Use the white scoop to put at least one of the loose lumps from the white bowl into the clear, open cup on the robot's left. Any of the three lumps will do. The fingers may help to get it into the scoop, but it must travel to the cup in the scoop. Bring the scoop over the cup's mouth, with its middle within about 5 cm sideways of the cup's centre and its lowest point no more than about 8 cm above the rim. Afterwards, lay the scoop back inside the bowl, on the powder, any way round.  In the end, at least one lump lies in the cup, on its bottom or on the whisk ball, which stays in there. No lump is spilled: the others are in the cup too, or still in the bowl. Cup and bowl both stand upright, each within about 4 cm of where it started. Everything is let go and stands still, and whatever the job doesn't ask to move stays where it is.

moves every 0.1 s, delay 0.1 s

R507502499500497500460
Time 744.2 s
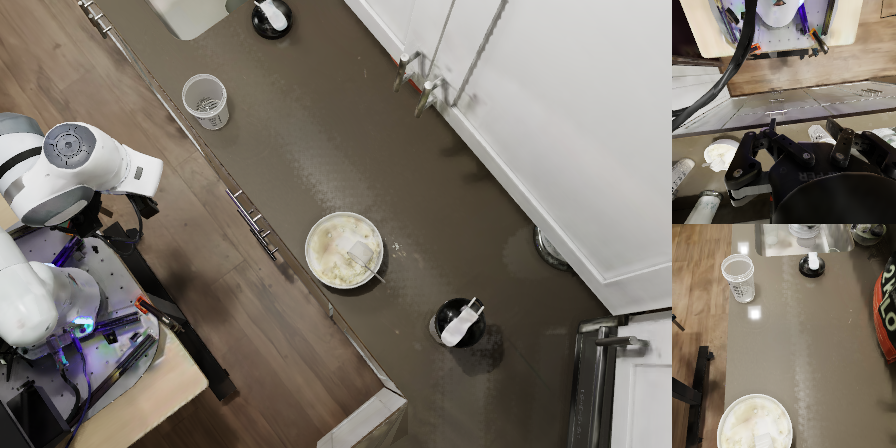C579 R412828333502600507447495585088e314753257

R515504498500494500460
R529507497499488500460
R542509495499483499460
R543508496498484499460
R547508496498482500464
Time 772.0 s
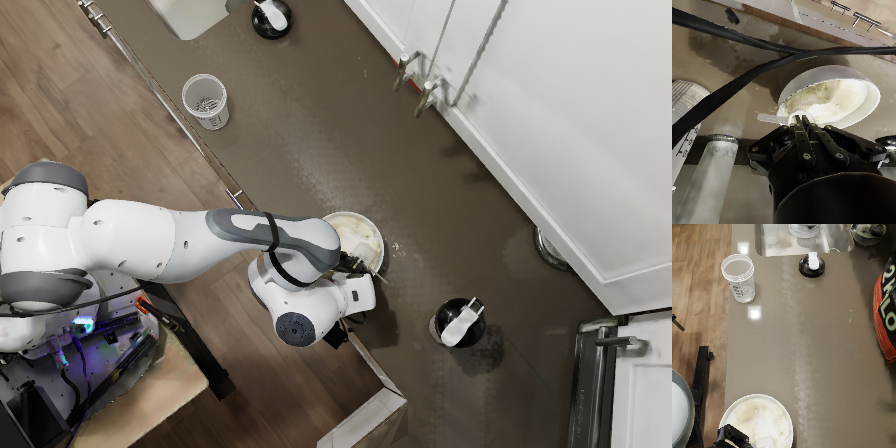C579 R518868304535582545421500561008e400750296

R497500500
R497501500
R497501500500499500514
R497500500500499500506
R498500500500499500506
hold
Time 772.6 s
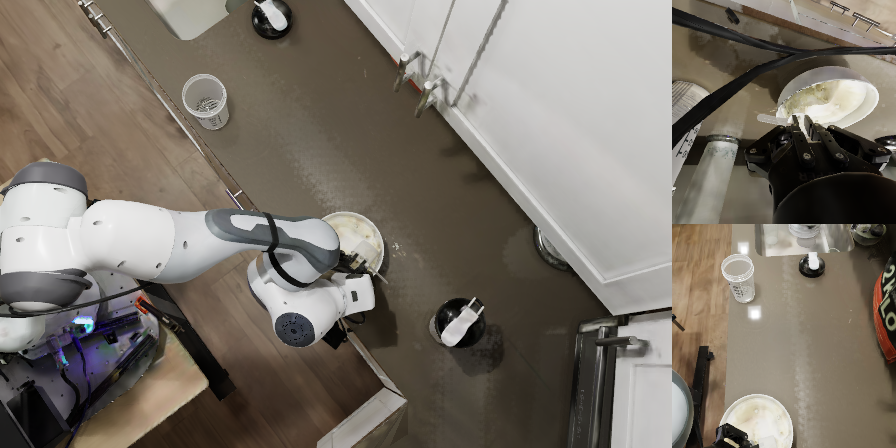C579 R517868304535582545421500561016e399750296

R497498497
R495498495
R492493490
R490489487
R489479485
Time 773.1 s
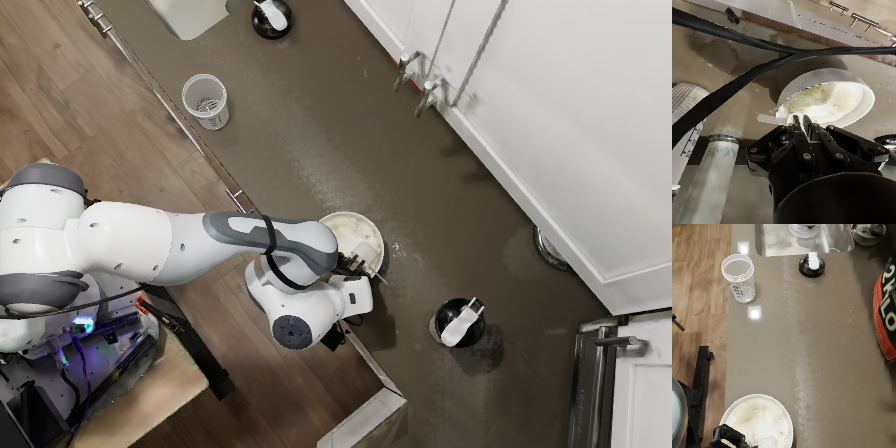C579 R516867303535582545421499562014e398749295

R489471484
R491469487
R493471490
R495481494
R497492497
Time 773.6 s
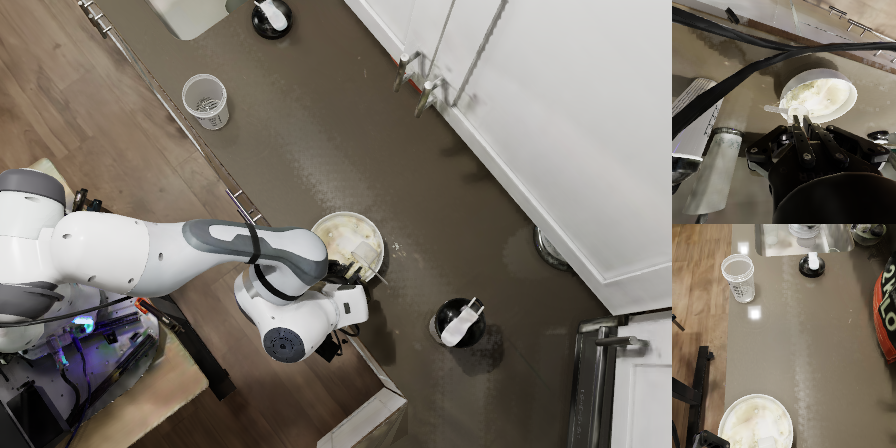C579 R514857298535582545420501561014e392746292

R498499498
R498503498
R499503498
R500503498
R501502499
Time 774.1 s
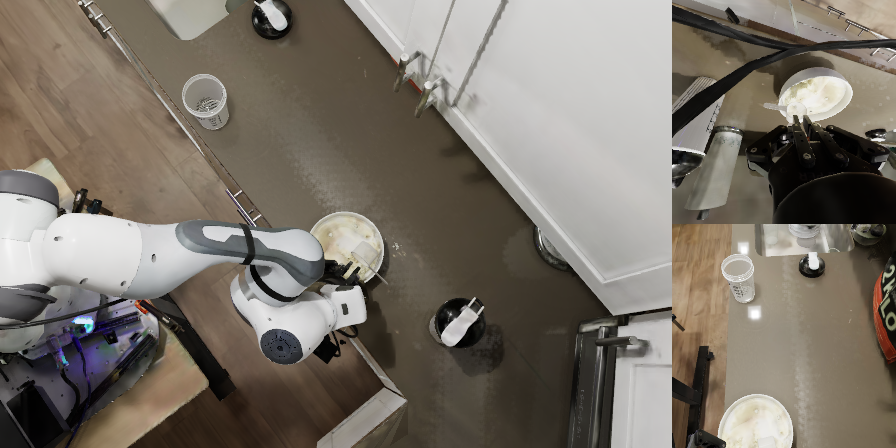C579 R513856298535582546420500561014e390745291

R501501499
R502501500
R502501501
R502501501
R502501500
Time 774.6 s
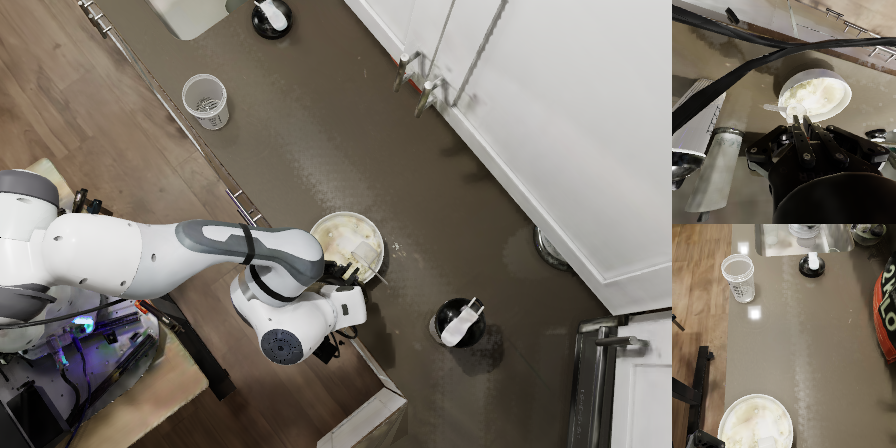C579 R513856298534582545421500561014e390745291

R502501499
R502501499
R502501499
R502501500
R502501500
R502500500
R502500500
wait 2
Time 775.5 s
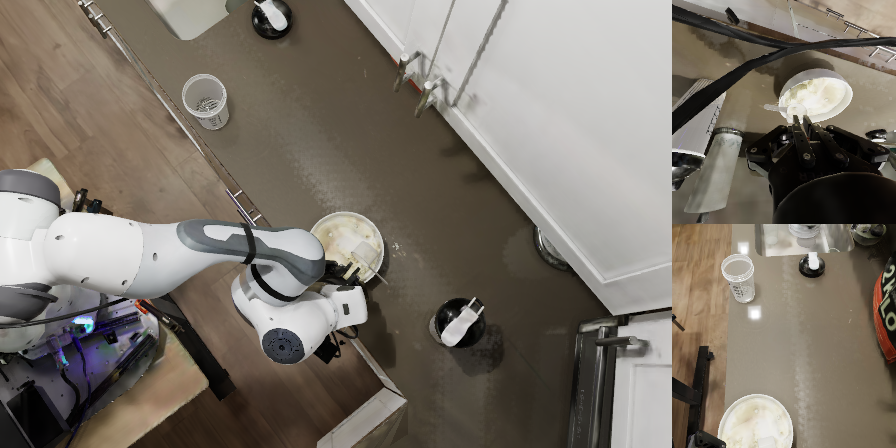C579 R513856298534582545421500561014e391745291

hold
hold
R501500499500504501511
R502500499499508502511
R504500498499515505509
R506501496497520506500
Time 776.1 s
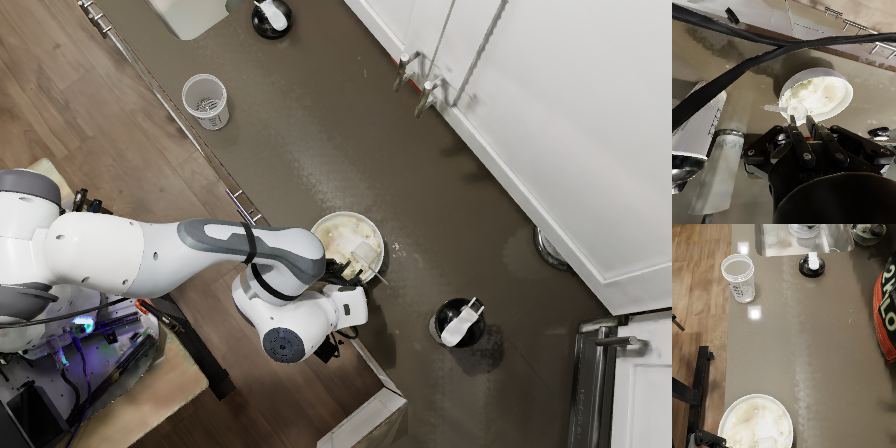C579 R514856298534583544423498564025e391745292

R507501496497524507500
R507501495496525508500
R507502494496526508500
R507502493497527508500
R507502493497527507500
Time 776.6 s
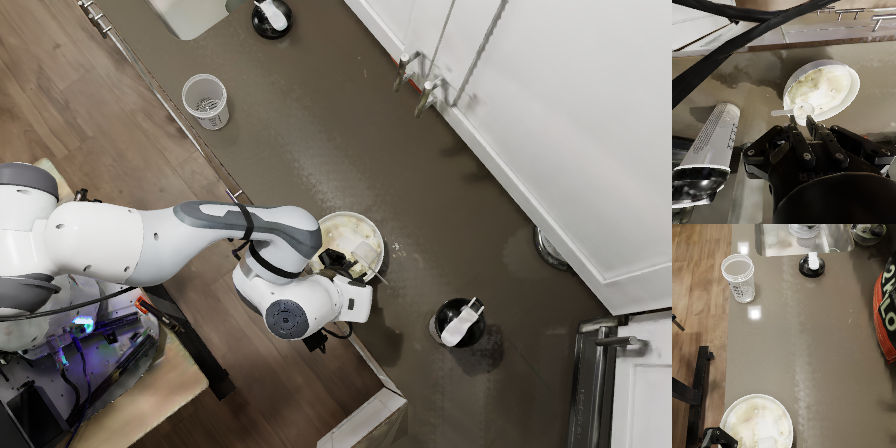C579 R516856297535588531445492583026e391745294

R508502493497527507500
R509502493497527507500
R510502494497527507500
R511502494497527507500
R512502494497526507500
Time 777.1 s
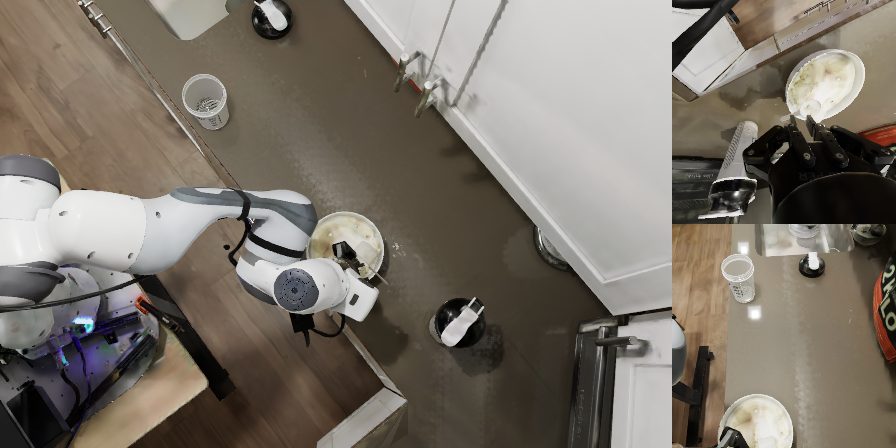C579 R518857295533593517477491597026e392746298

R512503495497526508500
R511505496497526509500
R512506497497526509500
R513507498497526509500
R513508498498526510500
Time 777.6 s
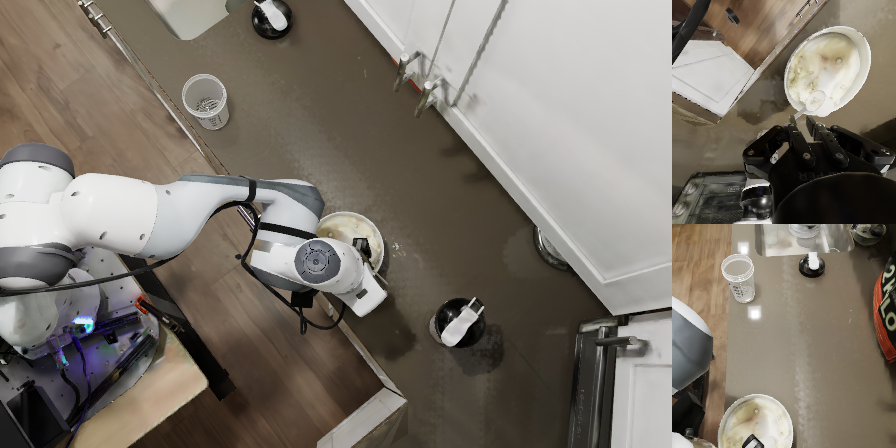C579 R521857294526596503511493599026e396749303

R514508497497526510500
R514508497497526510500
R514507497497524509500
R512506498497518507500
R511505498497517506500
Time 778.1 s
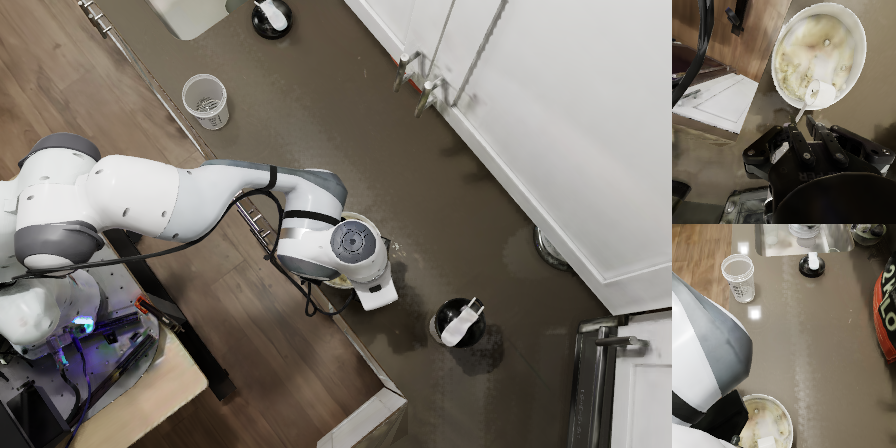C579 R525860294514599495543498590026e403756310

R510505498498518507500
R509504498498516506500
R509504498498514506500
R509504498499513505500
R507504498500509504500
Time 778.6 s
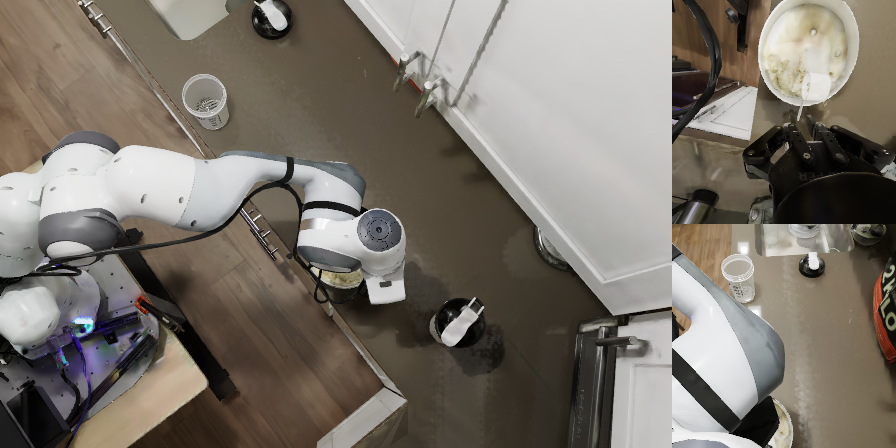C579 R527861293506599490560505580026e408762313

R505503499500506502500
R503502500501503502500
hold
hold
hold
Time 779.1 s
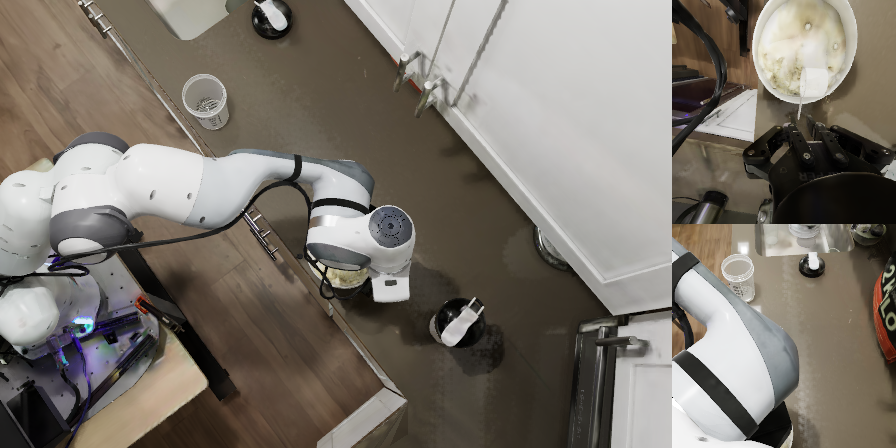C579 R529862293503599488565508576026e411765314

hold
R501501502
R501501503
R500501503
R500501503
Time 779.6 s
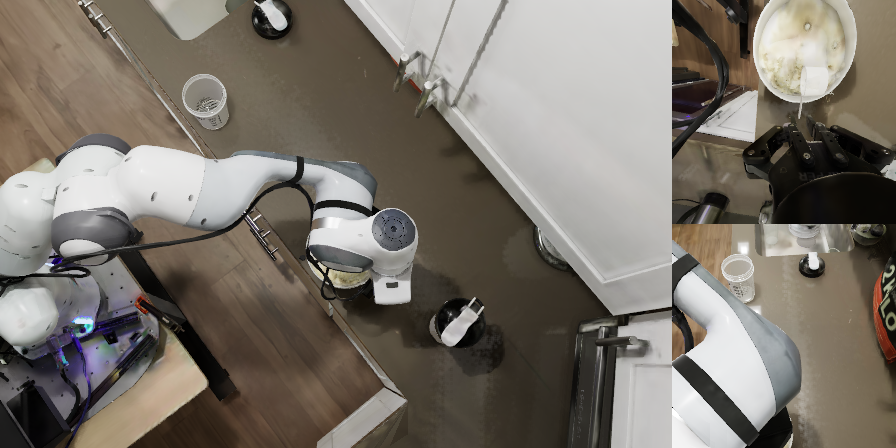C579 R529862292502599488565507575026e411766314

hold
hold
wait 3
R500505500
R500510500
R500510500
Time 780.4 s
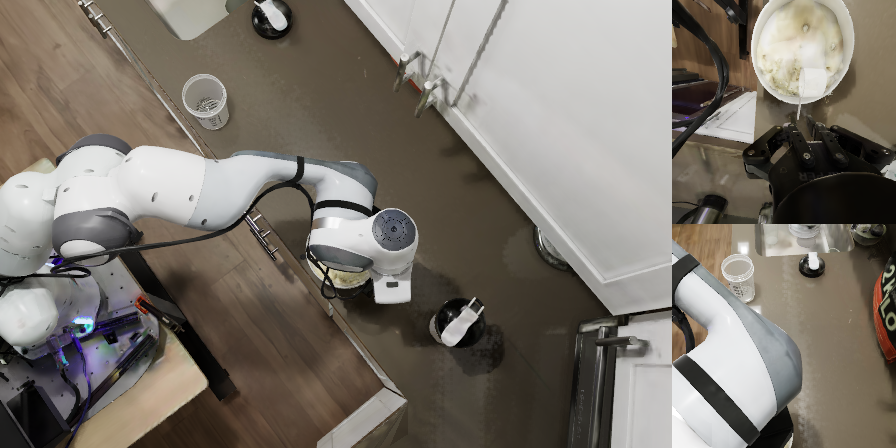C579 R529862293502599489565507575026e412766313

R500512499
R501512499499498499500
R502512499
R503512499
R503510499
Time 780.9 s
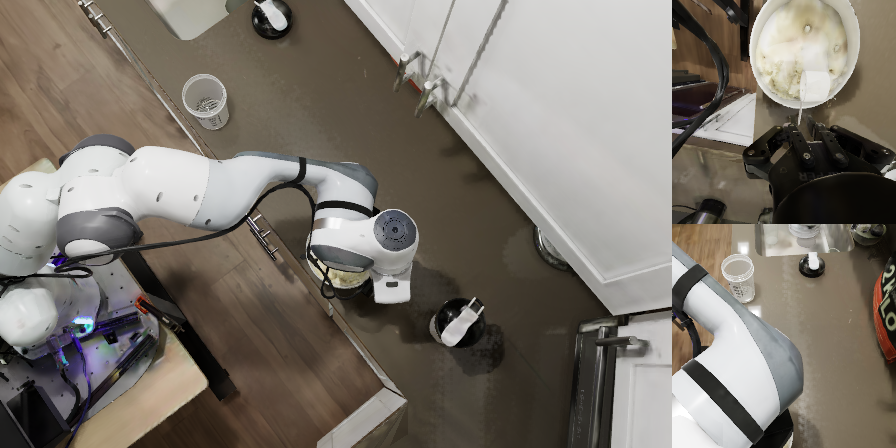C579 R528866294500599489565508576026e412767314

R503510498
R503509498
R503508498
R503506498
R502504498
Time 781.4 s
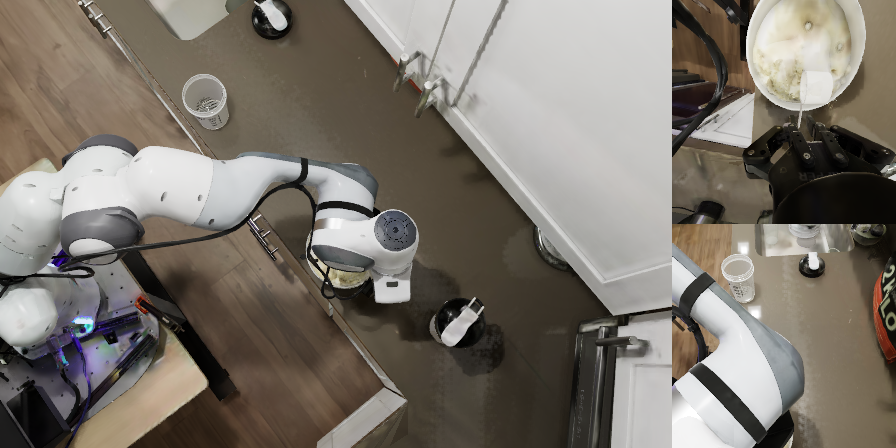C579 R528868294500599489565508576026e413768314

R502503498
R502503498
R502503498
R501503499500499498475
R500502500500499499475
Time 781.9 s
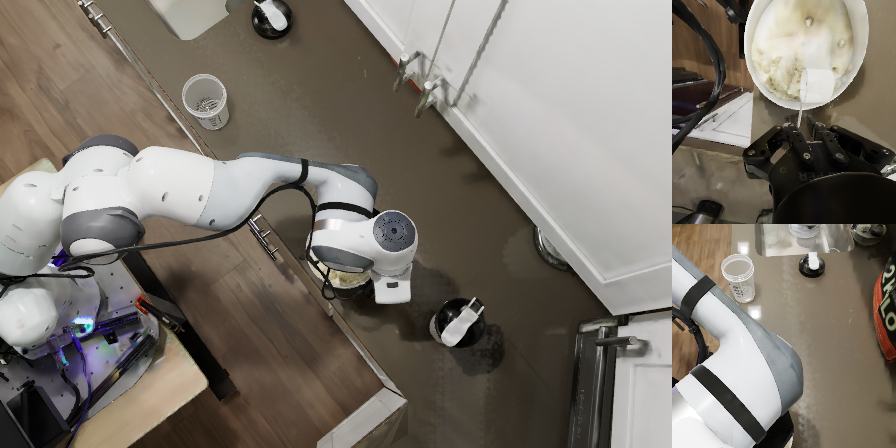C579 R529869293502599489564508576024e413768314

R499500501500500499478
R499499501501500500488
R498499501
R498499501
R498498501
R498498501
R498498501
R499499501
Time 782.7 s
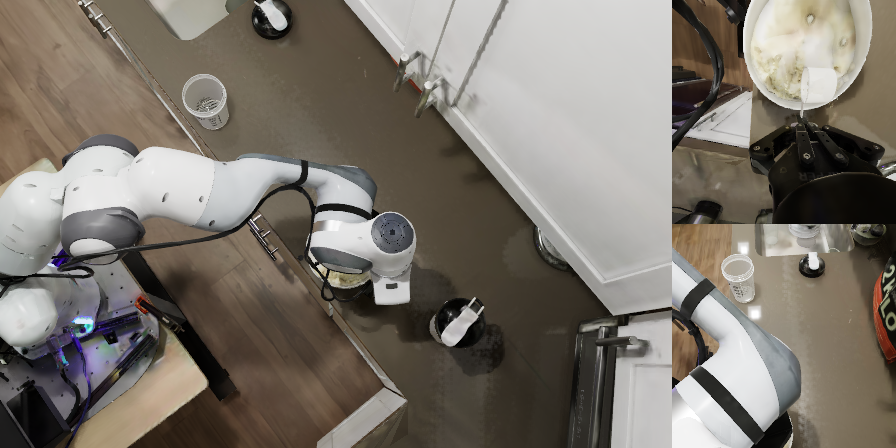C579 R529870293502599489564507576003e413768314

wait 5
R499497499498500501498
R499494499497500501498
R497486501494499503498
R496478502491499505498
R489470510487497507498
R484465517485495507498
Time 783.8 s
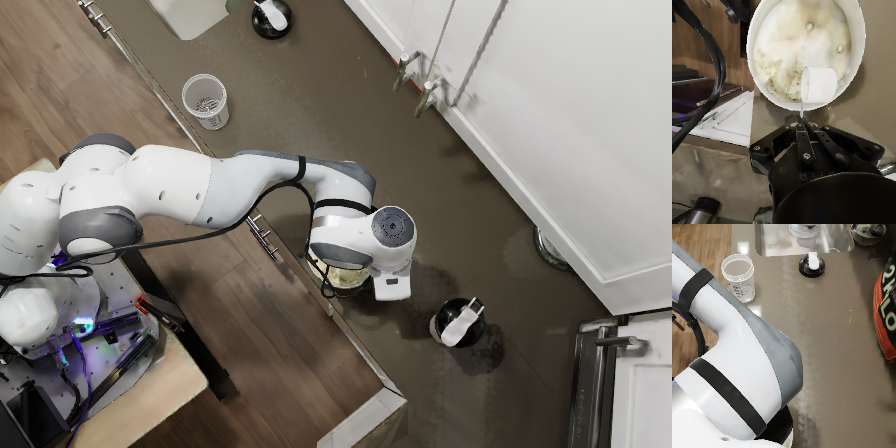C579 R528867295501599487562510578003e412767315

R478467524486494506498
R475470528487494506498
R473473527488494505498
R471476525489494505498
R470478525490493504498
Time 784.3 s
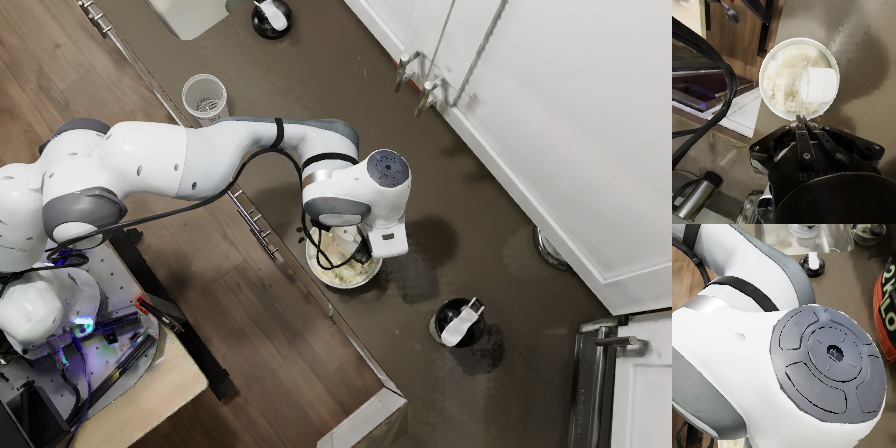C579 R521856307496597475551524583003e406764320

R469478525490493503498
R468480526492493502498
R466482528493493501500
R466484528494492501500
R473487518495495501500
